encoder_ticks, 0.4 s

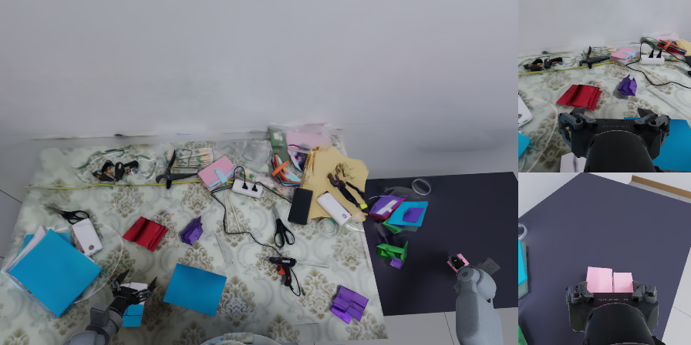R joints -97 19 45 66 104 -29 25, 310 -855 81, 33 -46 -82, -83 -55 -2, 80. L joints 128 -71 -74 -135 -28 30 30, 305 344 212, 79 -22 -57, -27 -96 0, 102. Camera 79 -47 1321, 48 -2 -88, -4 -100 0
939,2270,2559,2794,3231,1721,2329,80,3508,1241,1208,509,1727,2388,2395,102

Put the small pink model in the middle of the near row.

597,2263,2769,2783,3001,1758,1933,78,3508,1241,1208,509,1727,2388,2395,102
